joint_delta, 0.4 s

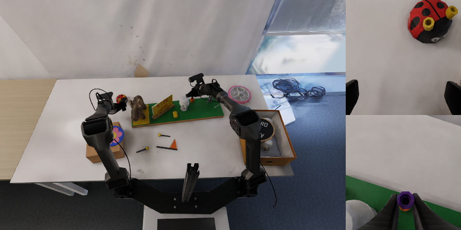R joints 22 122 -97 10 30 -12, 522 -75 132, 57 30 -77, 46 -89 0, 15. L joints 13 108 -65 -2 21 -1, 435 412 71, 49 14 -86, 29 -96 1, 97. Camera -196 46 966, 55 1 -84, 0 -100 -1

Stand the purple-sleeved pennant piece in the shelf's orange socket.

R499499498502508499511 L489525444523533463501
